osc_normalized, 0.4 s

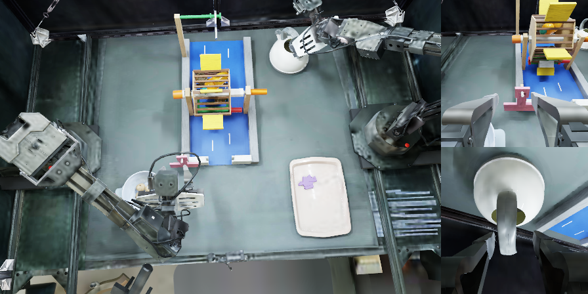R 271 -228 121, 50 28 -82, -49 87 0, 43. L -96 138 148, 90 -2 -44, -2 -100 -1, 45. Camera -316 27 970, 32 -1 -95, -6 -100 -1

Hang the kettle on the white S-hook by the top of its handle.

[-0.001, -0.005, 0.000, 0.000, 0.000, 0.000, -0.32, 0.000, 0.000, 0.000, 0.000, 0.000, 0.000, -0.43]
